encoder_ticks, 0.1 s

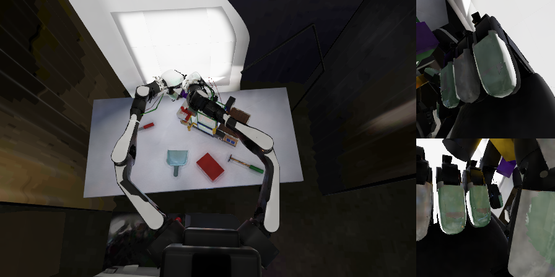R joints 10 -115 103 -44 -53 -38, 569 68 273, -11 28 -95, -95 -32 1, 19, tips 45 99 72, 49 54 77, 24 79 11, 36 79 -5, 51 78 -21. L joints -2 -78 116 112 -40 -50, 610 149 244, -15 -59 -79, 86 -47 19, 28, tips 21 -102 67, 22 -46 71, 16 -78 7, 32 -76 -5, 50 -74 -17. Camera 6 18 1191, 35 0 -94, 1 -100 1
2164,735,3223,1548,1442,1612,19,45,99,72,49,54,77,24,79,11,36,79,-5,51,78,-21,2027,1160,3366,3326,1596,1483,28,21,-102,67,22,-46,71,16,-78,7,32,-76,-5,50,-74,-17

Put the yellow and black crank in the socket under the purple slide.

2160,743,3212,1542,1450,1620,0,45,99,72,49,54,77,24,79,11,36,79,-5,51,78,-21,2021,1163,3353,3361,1606,1468,0,21,-102,67,22,-46,71,16,-78,7,32,-76,-5,50,-74,-17
